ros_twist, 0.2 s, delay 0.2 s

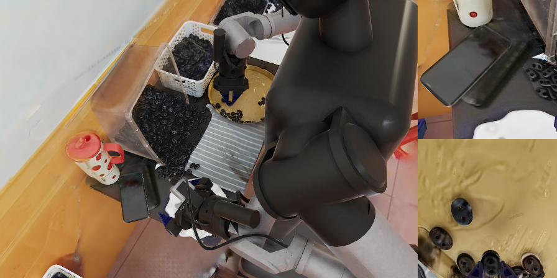R 256 -221 39, 0 0 -100, -93 -37 0, 15. L 258 217 117, 83 -12 -54, -17 -99 -3, 103. Camera 59 419 879, 21 -47 -86, -91 -41 0

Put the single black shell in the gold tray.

right_twist: {linear: {x: -0.003, y: -0.002, z: -0.004}, angular: {x: 0.00, y: 0.01, z: 0.00}}
right_gripper: {position: 0.000}
left_twist: {linear: {x: 0.000, y: 0.000, z: 0.000}, angular: {x: 0.00, y: 0.00, z: 0.00}}
left_gripper: {position: 0.103}
